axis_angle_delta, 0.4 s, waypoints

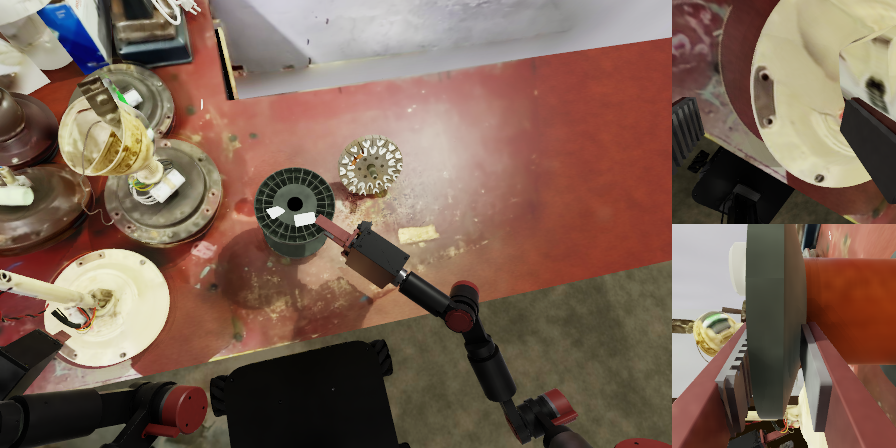R 470 -84 135, 73 68 -2, -1 -2 -100, 20. L 342 401 114, 35 0 -94, 61 -76 23, 70. Camera 267 2 852, 27 -15 -95, -21 -97 9

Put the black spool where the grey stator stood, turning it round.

right position: 1.2 2.1 -0.5; rotation: 0.02 -0.03 -1.00 13.5; gripper: 0.0
left position: 0.0 0.0 0.0; rotation: -0.75 -0.66 0.09 0.1
